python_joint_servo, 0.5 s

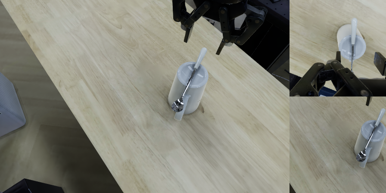R joints 14 13 -20 -132 8 145 -34, 525 -63 215, 1 0 -100, -36 93 0, 59. Camera 791 70 535, -30 -34 -89, -75 66 0
arm.servo_j([0.240, 0.225, -0.354, -2.303, 0.144, 2.530, -0.589])
arm.gripper.move(0.059)

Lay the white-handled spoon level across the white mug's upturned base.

arm.servo_j([0.245, 0.171, -0.366, -2.298, 0.107, 2.464, -0.565])
arm.gripper.move(0.060)
